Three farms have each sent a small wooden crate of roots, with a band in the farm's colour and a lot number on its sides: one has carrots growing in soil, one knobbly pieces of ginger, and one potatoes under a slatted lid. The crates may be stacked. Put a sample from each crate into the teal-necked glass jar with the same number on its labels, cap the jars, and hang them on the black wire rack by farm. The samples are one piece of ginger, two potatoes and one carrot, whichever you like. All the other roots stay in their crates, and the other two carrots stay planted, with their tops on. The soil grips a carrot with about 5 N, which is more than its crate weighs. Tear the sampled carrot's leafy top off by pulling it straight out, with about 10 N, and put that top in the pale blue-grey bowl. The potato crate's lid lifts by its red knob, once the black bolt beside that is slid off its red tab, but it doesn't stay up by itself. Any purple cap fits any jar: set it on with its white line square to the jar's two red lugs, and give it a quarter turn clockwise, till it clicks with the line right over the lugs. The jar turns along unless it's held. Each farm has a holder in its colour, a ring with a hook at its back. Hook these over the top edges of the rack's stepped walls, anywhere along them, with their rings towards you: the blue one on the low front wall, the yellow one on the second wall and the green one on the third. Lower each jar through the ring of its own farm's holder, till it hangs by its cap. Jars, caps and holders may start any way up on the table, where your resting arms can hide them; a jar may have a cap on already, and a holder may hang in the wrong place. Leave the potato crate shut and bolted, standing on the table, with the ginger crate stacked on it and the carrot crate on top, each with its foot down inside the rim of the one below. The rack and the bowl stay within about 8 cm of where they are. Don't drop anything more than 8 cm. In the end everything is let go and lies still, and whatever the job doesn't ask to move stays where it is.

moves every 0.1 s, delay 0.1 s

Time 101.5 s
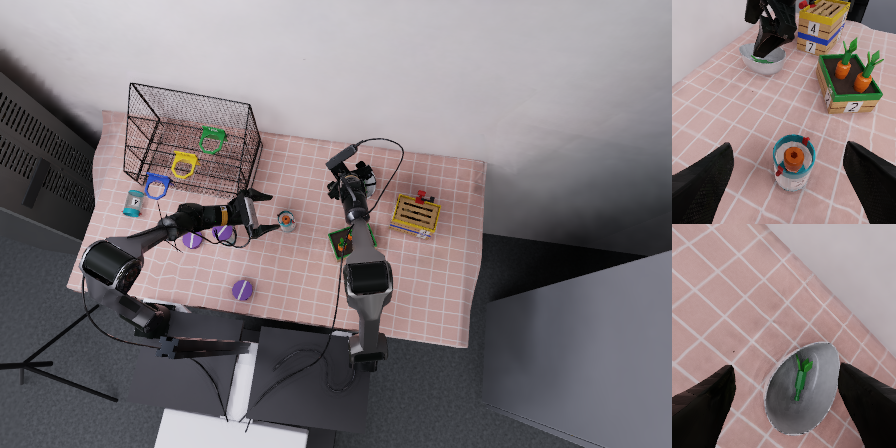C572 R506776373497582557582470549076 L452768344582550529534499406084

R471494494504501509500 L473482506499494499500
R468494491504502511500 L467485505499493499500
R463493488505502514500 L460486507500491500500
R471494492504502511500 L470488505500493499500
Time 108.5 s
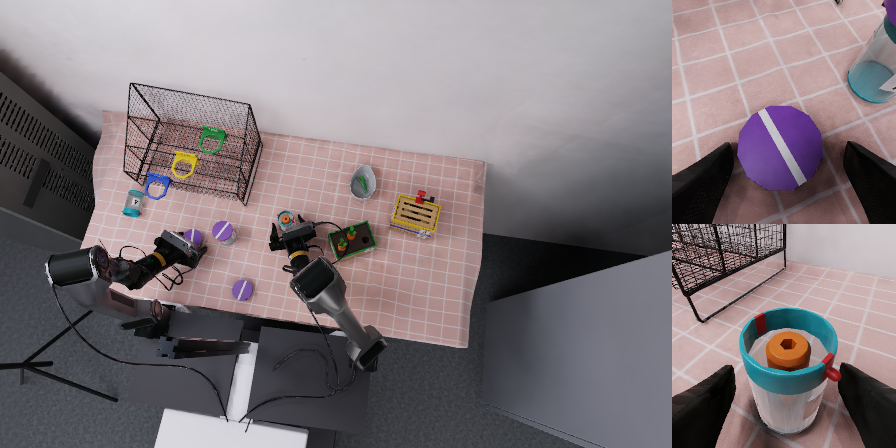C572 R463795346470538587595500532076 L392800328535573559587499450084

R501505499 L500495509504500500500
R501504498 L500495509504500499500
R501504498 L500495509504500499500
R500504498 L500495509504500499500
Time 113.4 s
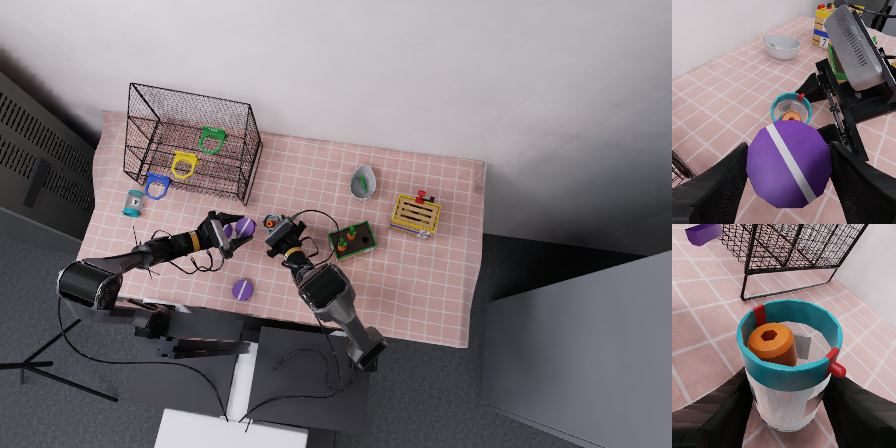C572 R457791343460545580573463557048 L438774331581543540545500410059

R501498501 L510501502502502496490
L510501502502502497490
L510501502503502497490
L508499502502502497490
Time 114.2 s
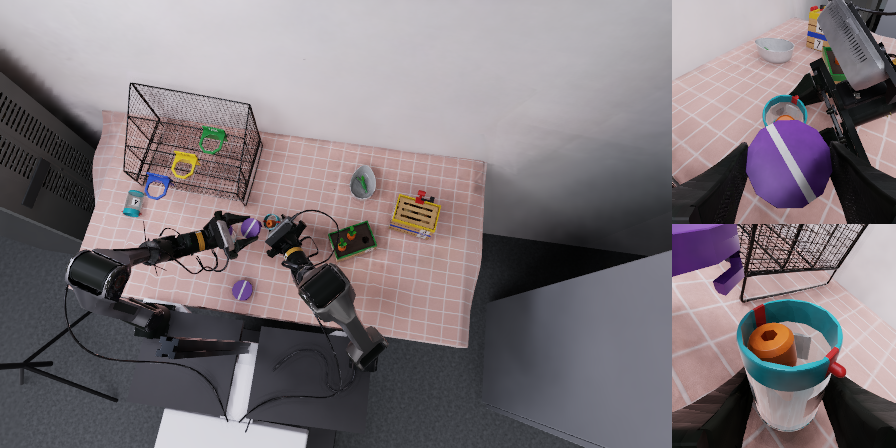C572 R457791343460544580574463557048 L441776332582541539542501409059

L503497502
L502498502
L501499501
L500499501
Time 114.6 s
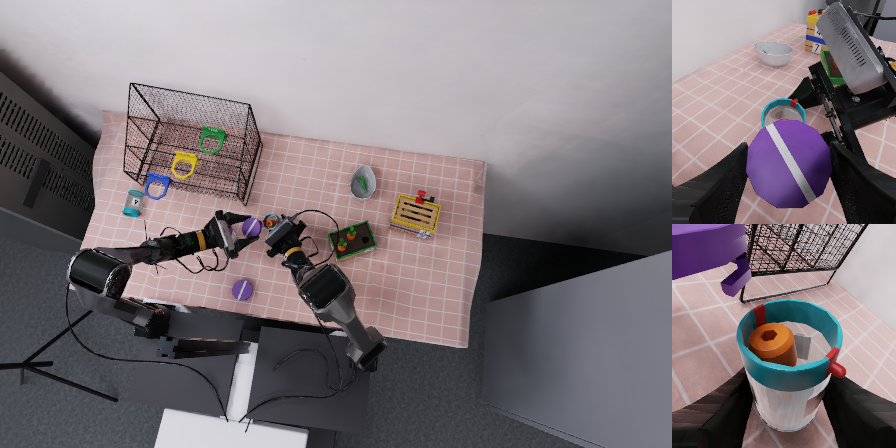C572 R457791343460544580574463557048 L441775332584540538541500409059

hold
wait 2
L509495505499500501490
L518490510497500503490
L524488513494501505490
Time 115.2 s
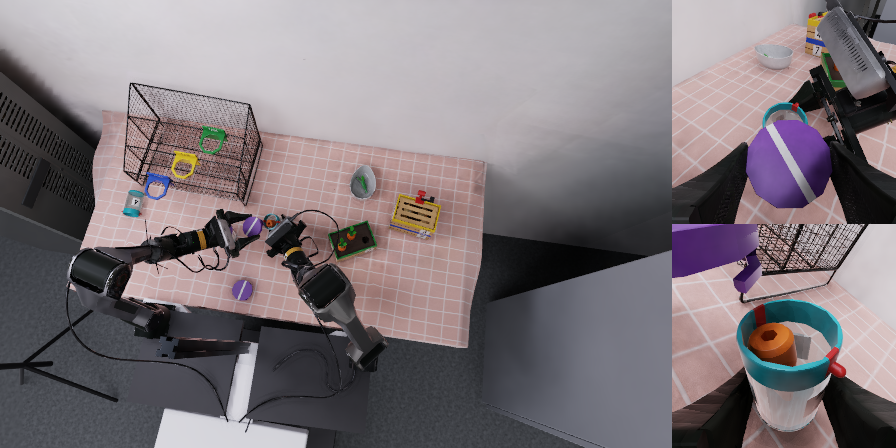C572 R457791343460544580574463557048 L445773334583541538541500409059

L525488512492501506490
L520492508491502508490
L515496506491503509490
L508500503492502509490
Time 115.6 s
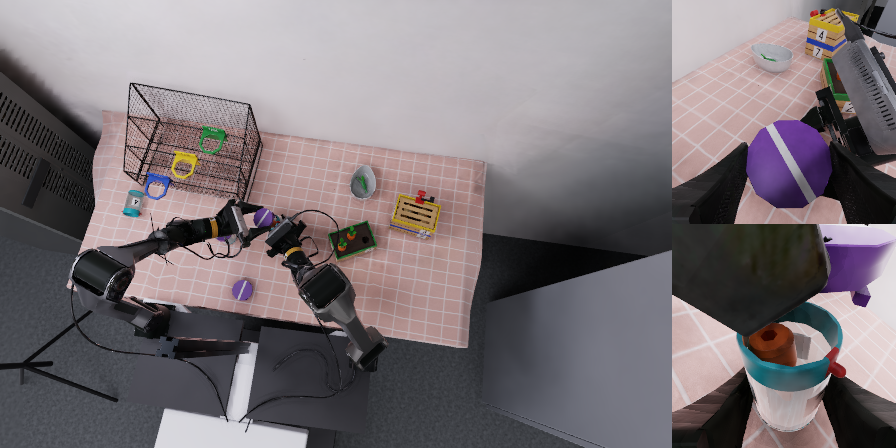C572 R457791343460544580574463557048 L451771338582548532539494408059

L503503500493502508490
L501507499495501506490
L501508500498500504490
L501509501
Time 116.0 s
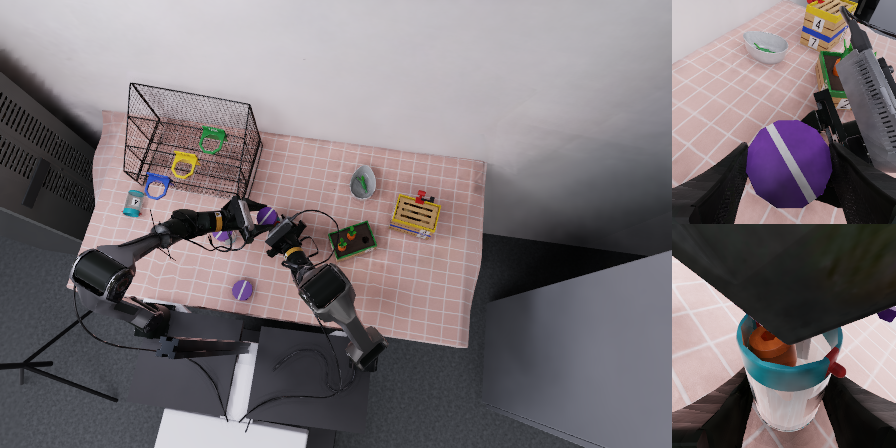C572 R457791343460544580574463557048 L453771338580554527537491408059

L501509502
L501508502
L501509501
L499508499
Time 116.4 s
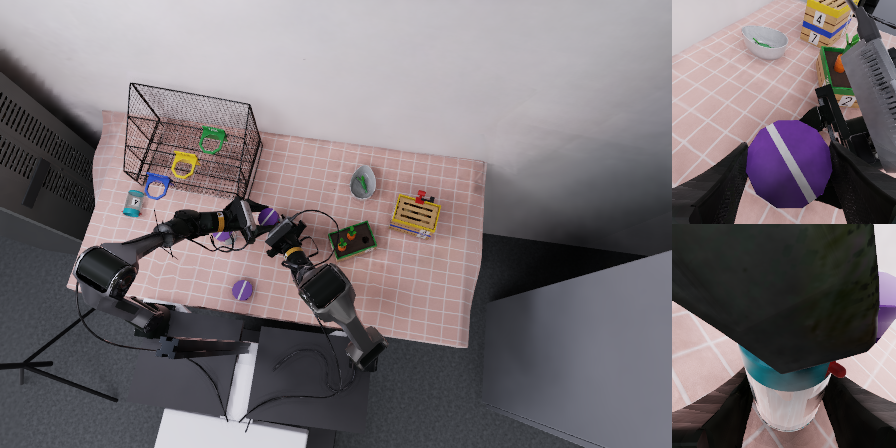C572 R457791343460544580574463557048 L453773338580554527538491408059

L497508497
L496509496
L497511495
L498512496504499498490
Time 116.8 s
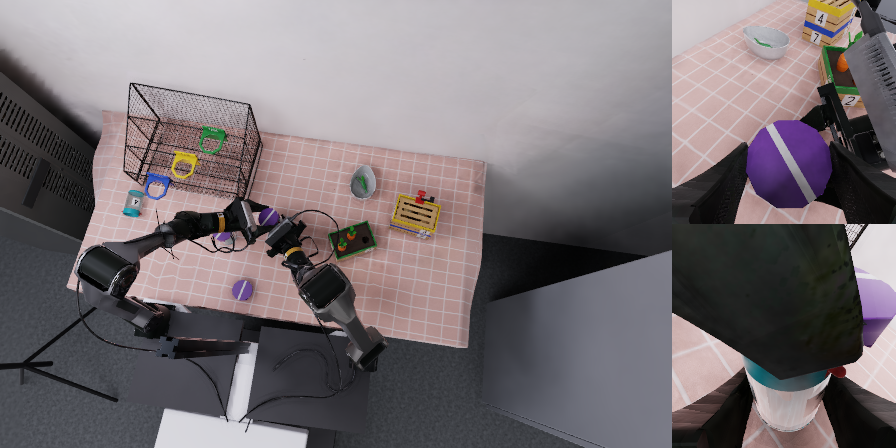C572 R457791343460544580574463557048 L453774338579554528538492408059

L499512496509498493490
L500512497512497490490
L501509498514497489490
L501507499511497492490
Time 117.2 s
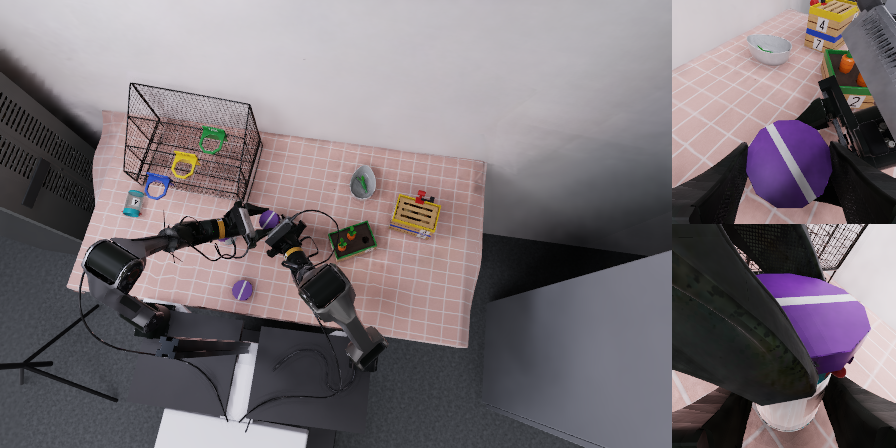C572 R457791343460544581574463557048 L453778338583543535540498408059

L502505500506498496490
L502505501
L501504500
L500504500
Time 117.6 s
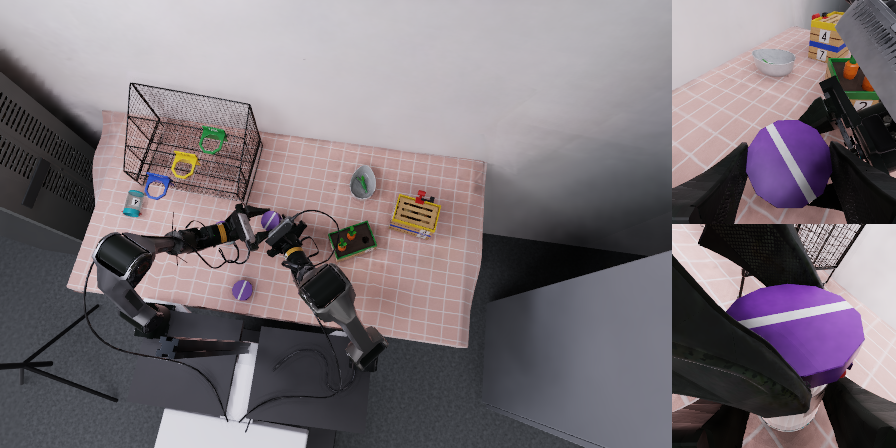C572 R457791343461544581574463556048 L454779338584537539541501409059

L499504500
L499503500
L499503500
L499503500
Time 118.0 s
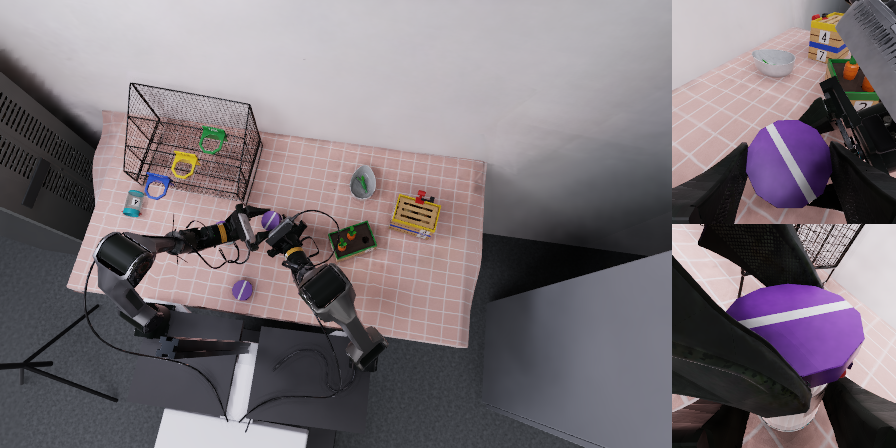C572 R457791343461545581574463556048 L454779338584537539541501409059

L499503500
L499503500
L499503500
L499503500
L499503500
L499503500
L499502500
L499502500
L499502500
hold
L499502500
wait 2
R499499501498494499490 L499502500502506502490
R500499501496488499490 L499502500505512503490
R498498500494483498490 L500500499507518503490
R498497500493481498490 L500499498508520503490
R497496499493481498490 L500498498507520502490
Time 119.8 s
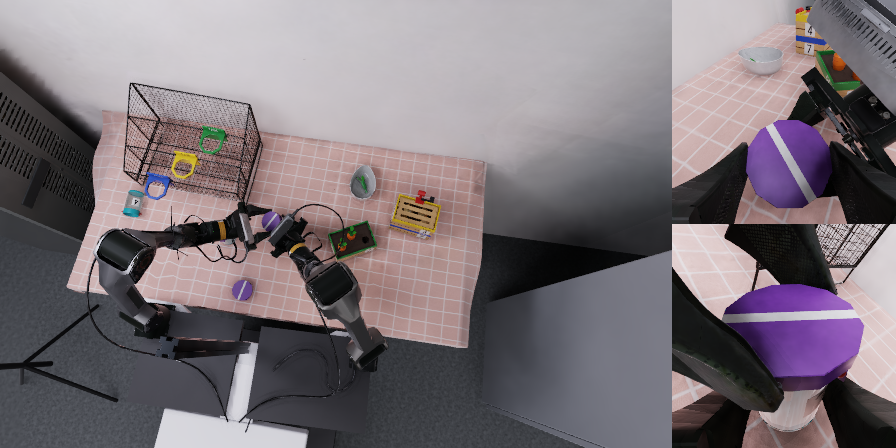C572 R457792343450551570562465570048 L454780338588539528526508404059

R498496499493481498490 L500498498507520502490
R498497499493481498490 L499498498507520503490
R498497499493481497490 L499499497507520503490
R498497498494482498490 L498498498507519503490
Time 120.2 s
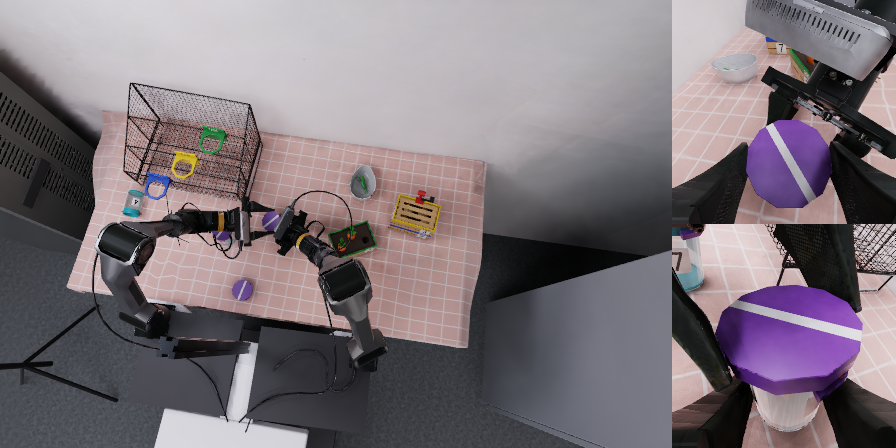C572 R457792343438558553545470584048 L454780338591540511505516401059

R498497498494484498490 L499498497506518502490
R498497499496490499490 L498499497503512501490
R498498499497495500490 L498500498501506501490
R498499499 L498500498501503501490
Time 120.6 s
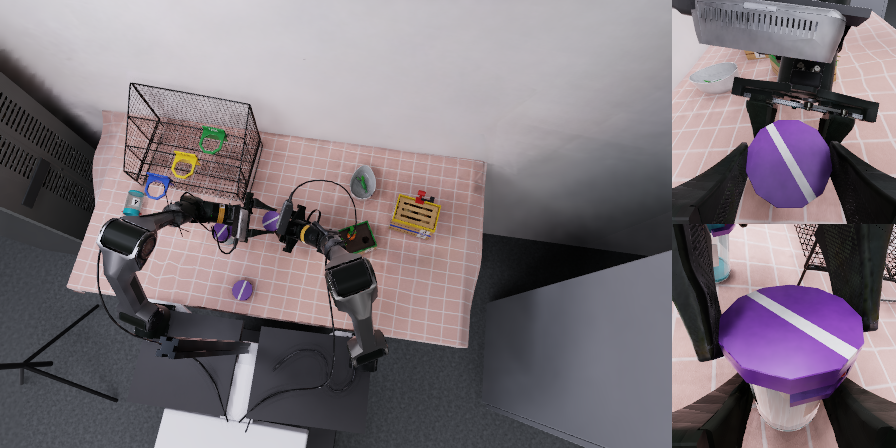C572 R457792342433562541532474591048 L454779338591541501492519402059

R498499500 L498501498502503501490
R499498500 L498501498503503501490
R499498501 L498501498503503500490
R498499500 L498500499503503500490
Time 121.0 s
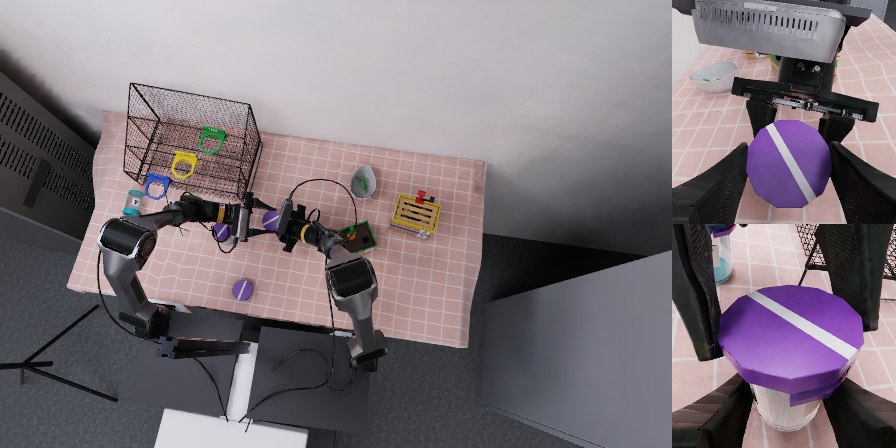C572 R457792342433562541532474591048 L454779338591541501492518402059

R498499500 L498500499503503500490
L499501498503503501490
L499501498502502501490
L500501498
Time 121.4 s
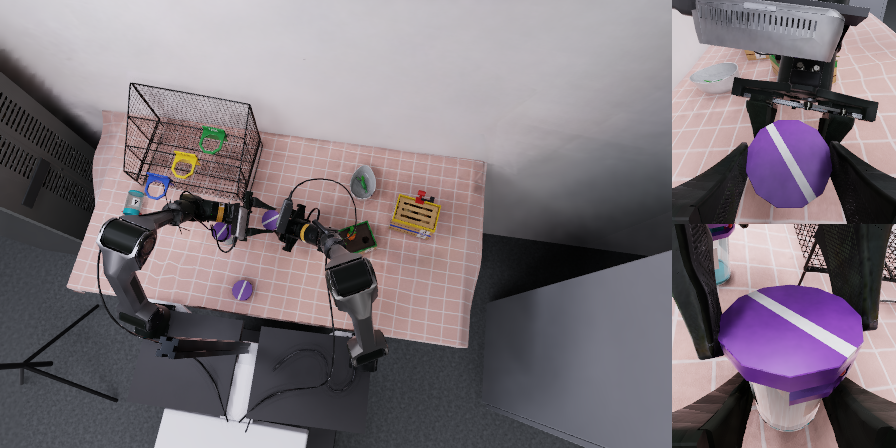C572 R457791343433562541532474591048 L453779339591541500492519402059

L500501498
L500501498
L500501498
L500500500500500500490
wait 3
R500500500500500500540
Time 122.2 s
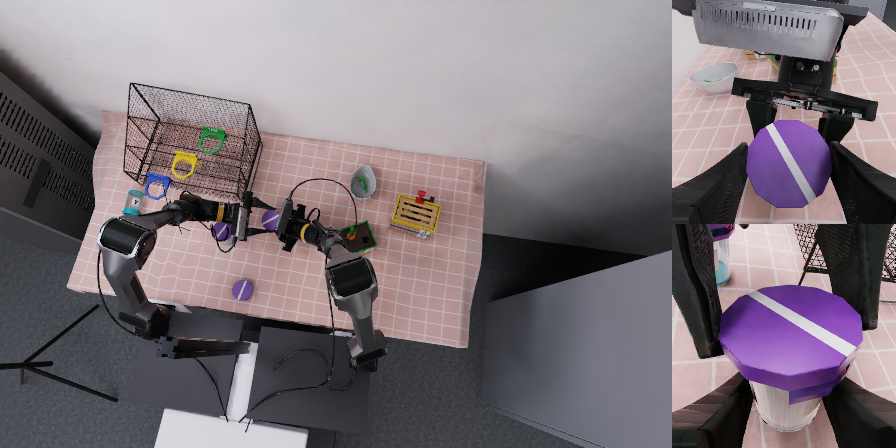C572 R457791343433561541532474591048 L453779339591541500492519402059

R500500499500500500540
R501501499499501500540
R506505501496504499527 L504491503494496496490
R517497495496505499511 L504484514498492497490
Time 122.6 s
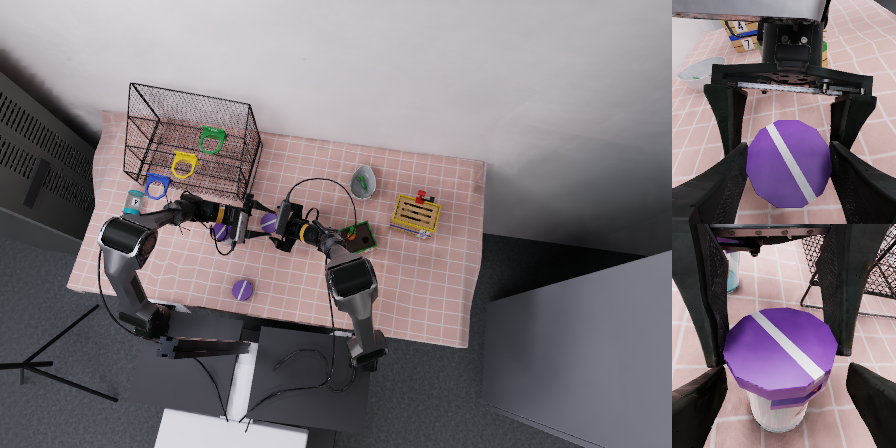C572 R455789342430559540528471592096 L452783338589545498486524404059

R526488489496505498500 L504480525503490499490
R527487488496504498500 L504480526505491500490
R532489502500507496500 L503475531509490501490
R537492515503510493500 L503471535511489500490
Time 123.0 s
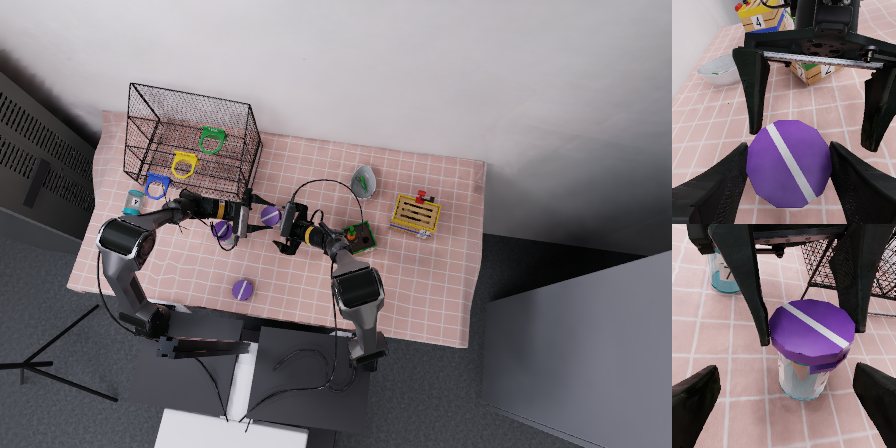C572 R462783339431559541529470591099 L452779346588547509494530405059

R538493521505511492500 L503470535512489500490
R539496526506512490500 L503464535511489498490
R538498529506513489500 L504460534511489497490
R539497533507513488500 L505456534510488495490
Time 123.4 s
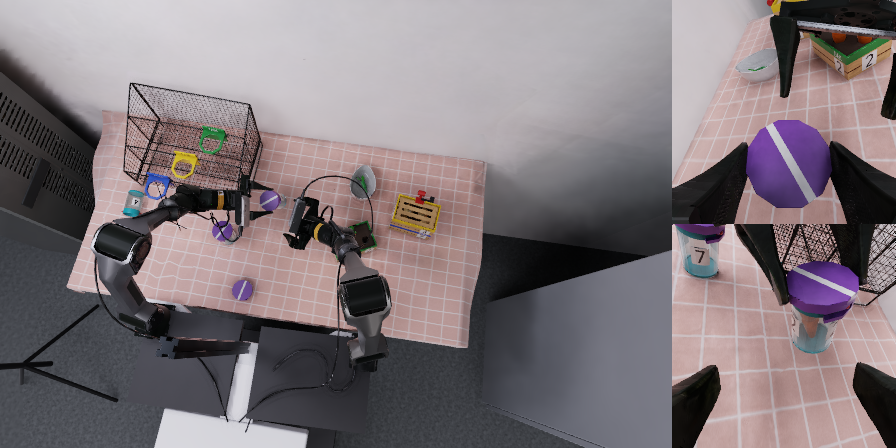C572 R470781345438561550531461586099 L452773355586546522502540408059

R540495535507515488500 L504452532508488493490
R541494535507515488500 L504450528506488491490
R542494534506515488500 L504448526505488490490
R533496524503512492500 L504459518503491492490
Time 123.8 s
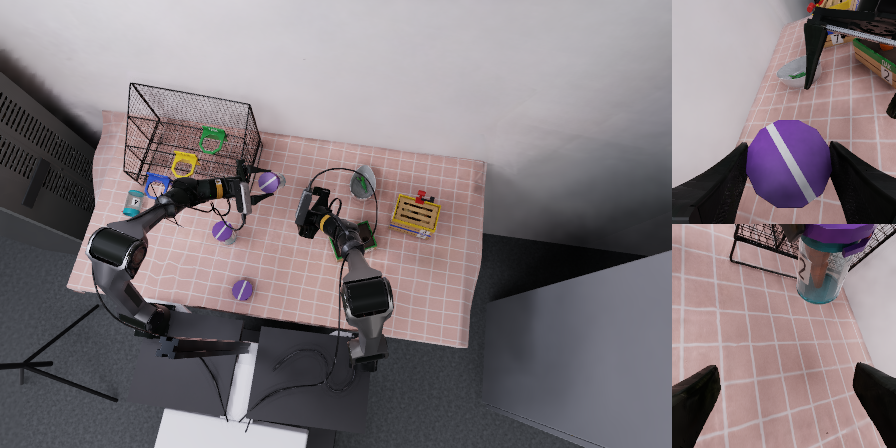C572 R480778355451561562533448578099 L453762365585540536515547413059

R534496522502513492500 L501459518502490491490
R537496523502514491500 L498456519501490489490
R543493527504515489500 L496450523501488487490
R536495521502513492500 L497457517501491489490
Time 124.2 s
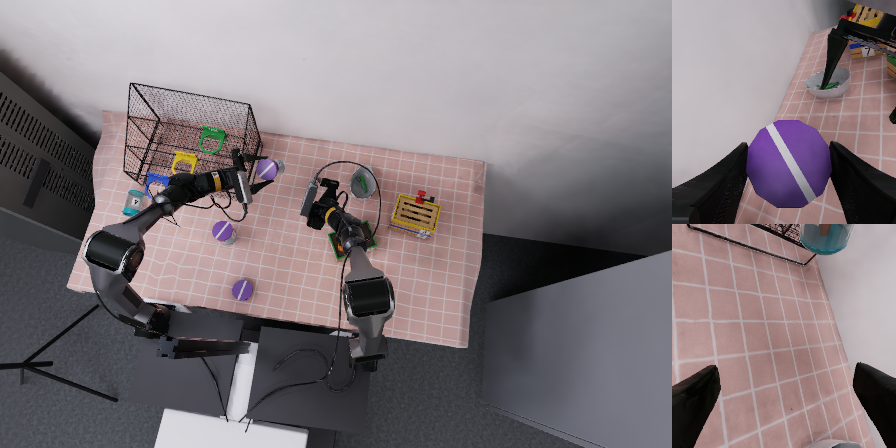C572 R487776362462562569534440572099 L453753370584533544526547416059

R539496519501513491500 L492458519500489489490
R542495519501515490500 L487458522499487489490
R547494521501516489500 L484455525499486488490
R551494519500516487500 L478456528499485488490
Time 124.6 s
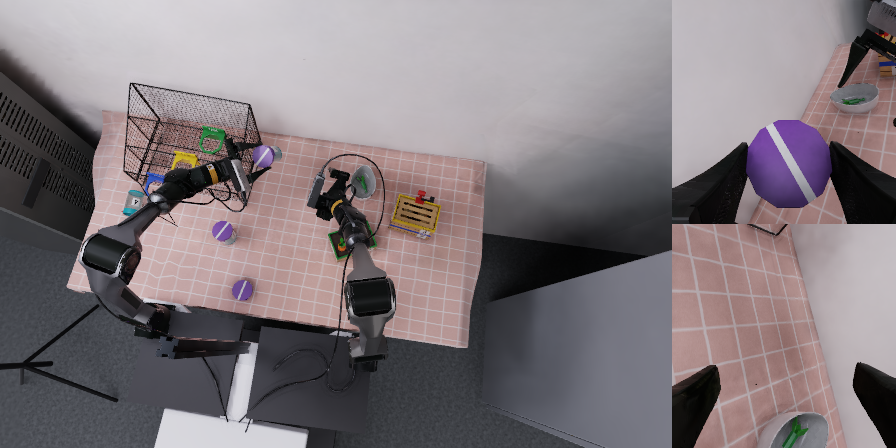C572 R497773368475561575533432566099 L451744377580526554539544419059

R553494517499517488500 L474458529499484489490
R552495514498517488500 L473461528499484489490
R553496511496516488500 L469465527499484490490
R554496508495516487500 L466467527499484491490
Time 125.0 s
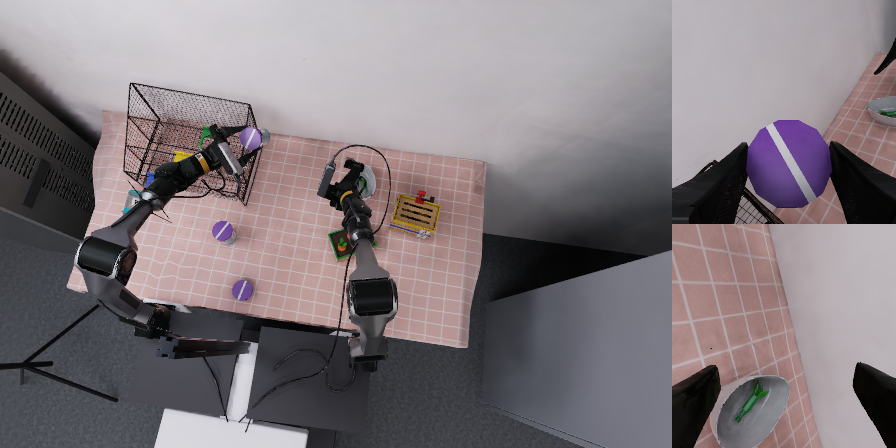C572 R510768374493561579532427560099 L443737385572521566555540427059

R553498506494516488500 L465469526499484492490
R554499501491517489500 L464471525499483494490
R555500497489517490500 L464473523500482495490
R550501494489516491500 L467475520500483495490
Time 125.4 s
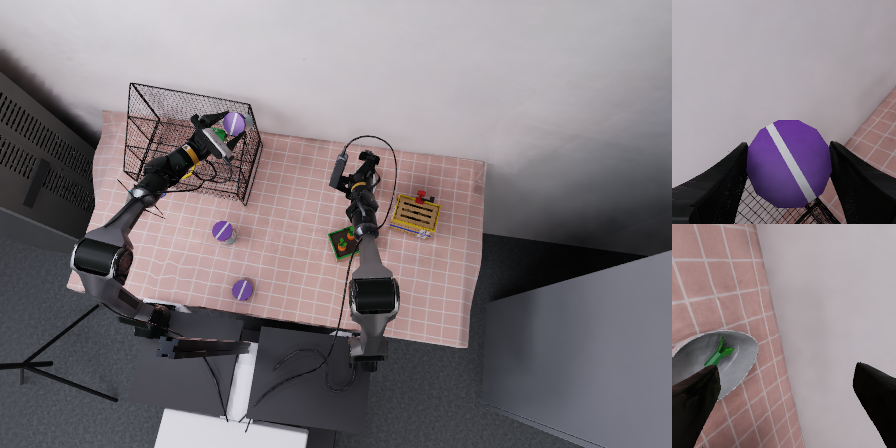C572 R524764377512563576527424559099 L432733394560521577568537437059

R549503489486515492500 L488477511502485501490
R550504485483515493500 L508477503504487506490
R542505484484513495500 L516478498505491507490
R539508478481512497500 L506481499503489507490
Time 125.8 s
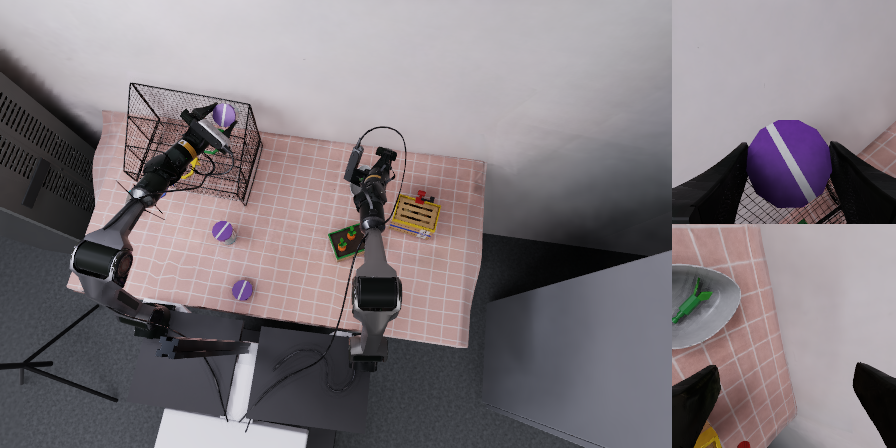C572 R538762375527570567525428565099 L430732397546524585574542448059

R537509473478511498500 L490483504500484506490
R534511467474509501500 L475484505496480505490
R529513463472507504500 L467483503493479503490
R519515462472503507500 L464480496491479498490
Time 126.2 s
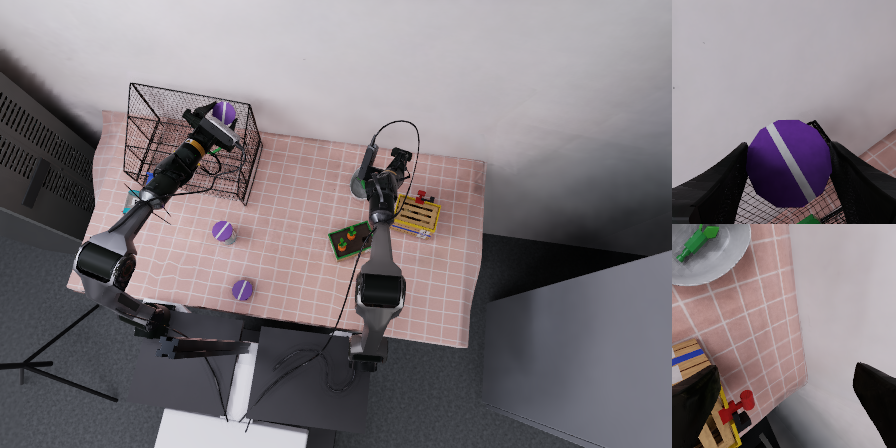C572 R549761367533582546527445579099 L423731399524534591580547462059

R512517462473500510500 L464477491489481495490
R505520462474498512500 L470476484488483490490
R501522463475497513500 L475476479488485487490
R499525466478497513500 L483480475487488484490
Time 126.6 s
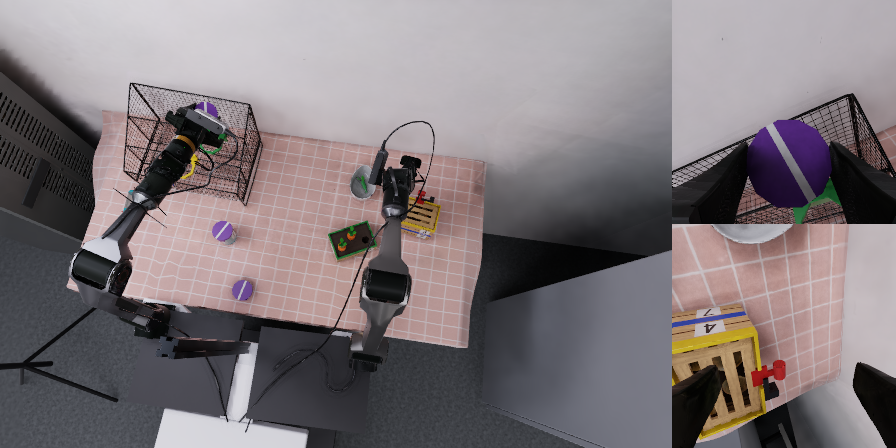C572 R552764359525592529526465590099 L415729395510546588588537470059

R498527469480498512500 L488484474487489483490
R498525475485500510500 L493490473487491483490
R498521480489502507500 L497493474488493484490
R498516485492503505500 L499493479491494487490
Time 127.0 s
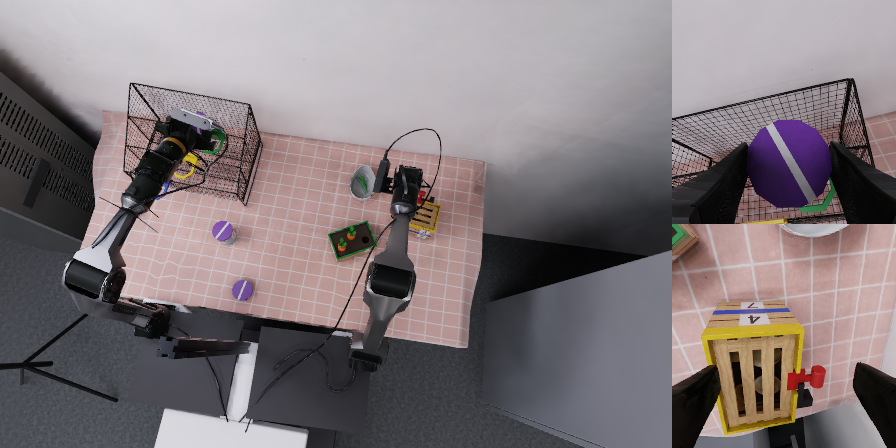C572 R552770354517597517524479595099 L412728387508559580595520476059

R497513487493503505500 L500493483493495489490
R497511488494504504500 L500492486495496491490
R498510489494504504500 L500491487497496492490
R498510489494504504500 L500490489498497492490
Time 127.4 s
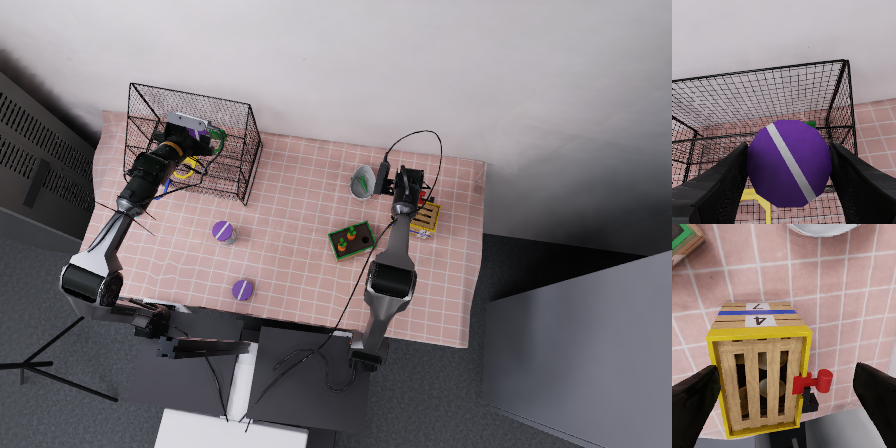C572 R552771353516597516524481595099 L412730383510566575597510478059

R498509489494504504500 L500490492499497493490
R498508489494504503500 L500493492499497494490
R498507491495503503500 L499495491498497495490
R499504494497502502500 L499495490498496494490
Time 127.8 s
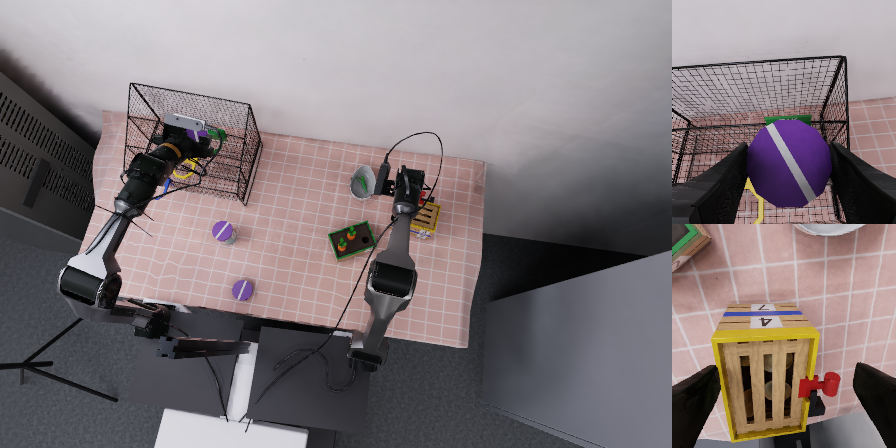C572 R552773351515598512525484595099 L412730381511568573598506480059

R499502497 L499495492498497495490
L499493494500498496490
L500492496501499497490
L500491497502499497490
